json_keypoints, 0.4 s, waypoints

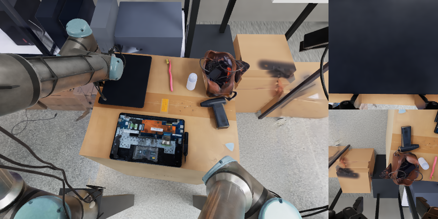R 377 -365 445, 50 -2 -86, 1 100 -1, 88. L 581 290 3, 0 0 -100, -99 10 0, 87. Camera 73 -8 769, 41 0 -91, 1 -100 0
{"right": {"points": [316.4, -362.7, 548.2, 376.2, -418.6, 445.3, 377.1, -311.0, 443.7]}, "left": {"points": [580.6, 289.2, 122.7, 527.8, 294.9, 2.6, 634.1, 284.1, 2.9]}}

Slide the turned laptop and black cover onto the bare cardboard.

{"left": {"points": [581.0, 294.1, 144.8, 528.4, 299.7, 24.7, 634.1, 288.8, 24.9]}}
